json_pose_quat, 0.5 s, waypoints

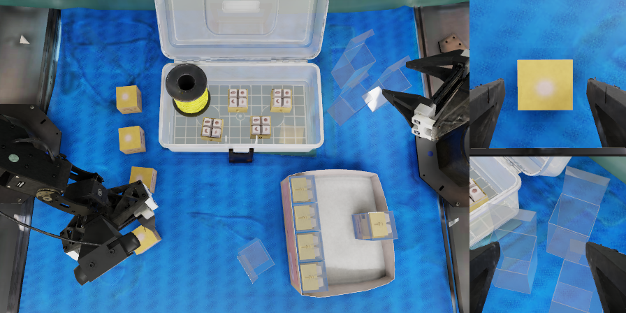R 106 -279 163, 58 63 -52, 75 -66 4, 62. L -162 190 73, -39 -28 -88, -58 82 0, 56. Camera -138 10 678, 20 0 -98, 1 -100 0
{"right": {"position": [0.106, -0.279, 0.163], "rotation": [0.187, -0.790, -0.369, -0.452], "gripper": 0.062}, "left": {"position": [-0.162, 0.190, 0.073], "rotation": [0.238, 0.293, -0.923, 0.076], "gripper": 0.056}}

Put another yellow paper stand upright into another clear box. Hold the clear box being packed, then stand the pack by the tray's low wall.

{"right": {"position": [0.123, -0.312, 0.139], "rotation": [0.112, -0.875, -0.248, -0.401]}, "left": {"position": [-0.162, 0.190, 0.074], "rotation": [0.238, 0.294, -0.923, 0.076]}}
